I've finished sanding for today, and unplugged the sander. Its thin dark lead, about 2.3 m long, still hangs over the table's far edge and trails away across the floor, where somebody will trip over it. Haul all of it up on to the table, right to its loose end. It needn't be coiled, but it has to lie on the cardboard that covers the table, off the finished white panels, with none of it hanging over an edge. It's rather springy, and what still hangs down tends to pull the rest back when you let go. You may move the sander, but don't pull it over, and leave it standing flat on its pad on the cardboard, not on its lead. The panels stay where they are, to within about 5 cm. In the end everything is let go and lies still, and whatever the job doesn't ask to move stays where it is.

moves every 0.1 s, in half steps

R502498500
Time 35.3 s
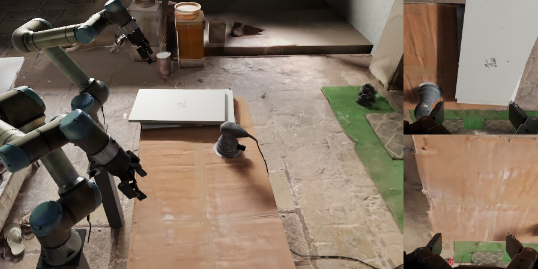C541 R456703416548588505491499600087 L438701622546588507491497600088

R512492500502502502500
R526484501503502505500
R542474504505504507500
R558470507504506509500
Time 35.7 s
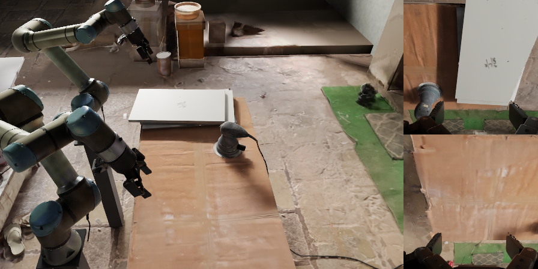C541 R461700417545589507493496600087 L438701622546588507491497600088

R575466512504508511500
R596468520504510513500
R614472533503510515500
R633480551503512515500
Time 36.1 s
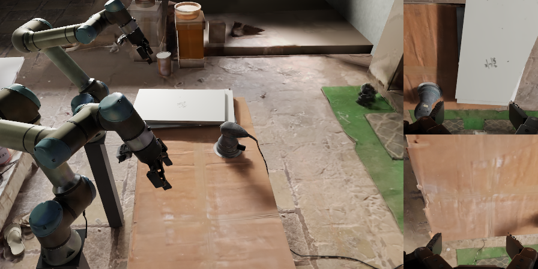C541 R478694421538592506499494600087 L438701622546588507491497600088

R648490570501512514500
R659504595499514514500
R668520623498514512500
R669538654496516509500
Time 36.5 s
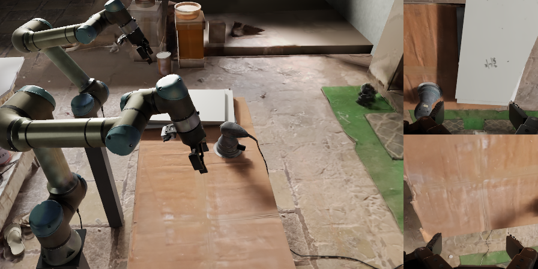C541 R507695439531595503508494599087 L438701622546588507491497600088

R663556685495516507500
R649572713493516505500
R629588738494514501500
R605604756494514499500
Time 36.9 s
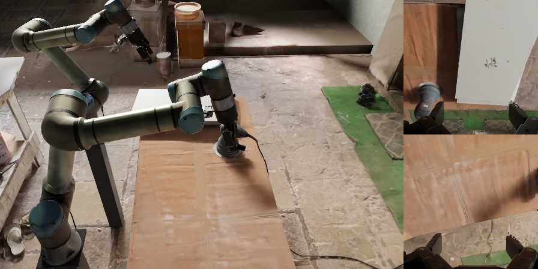C541 R533709478528596497518498598087 L438701622546588507491497600088

R578614769493514497500
R549622772493514495500
R519628768493512493500
R493626753496510491500
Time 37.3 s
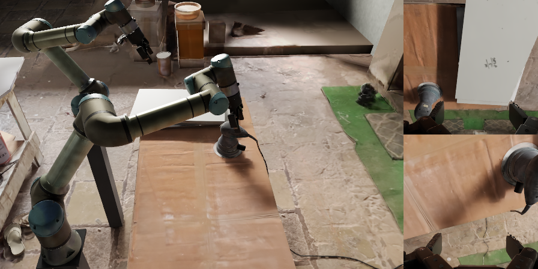C541 R541730526531594490526501597087 L438701622546588507491497600088

R473622733498508489500
R459614706498508489500
R453600676500508490500
R455582642500506492500
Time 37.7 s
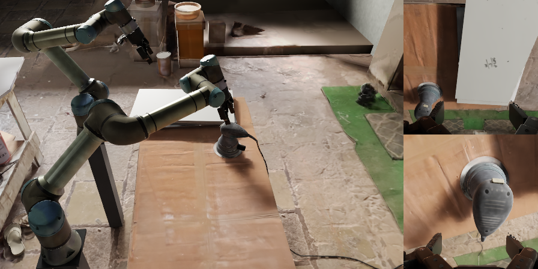C541 R534750562537592488531500595087 L438701622546588507491497600088

R461562602499504494500
R474538562
R487520528
R497506507
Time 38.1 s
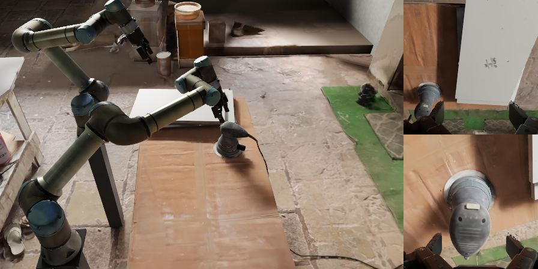C541 R530756573538591487532500595087 L438701622546588507491497600088

hold
hold
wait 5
R502512498
R505522495
